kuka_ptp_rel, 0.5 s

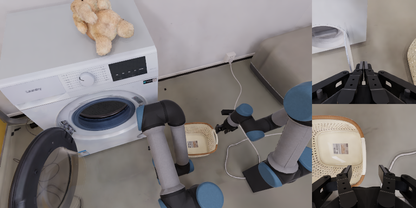R joints -179 -69 150 -173 -82 16, 322 -76 242, 3 14 -99, -25 -96 -14, 51. L joints -181 -12 138 -253 -99 11, 416 341 114, 60 -16 -79, -26 -97 -1, 1. Camera -1 486 1371, 50 -16 -85, -31 -95 0

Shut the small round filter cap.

R: GRIP(51.3)
L: PTP_REL {A1 3.51, A2 0.63, A3 -2.43, A4 2.29, A5 -2.11, A6 2.84}
L: GRIP(0.1)
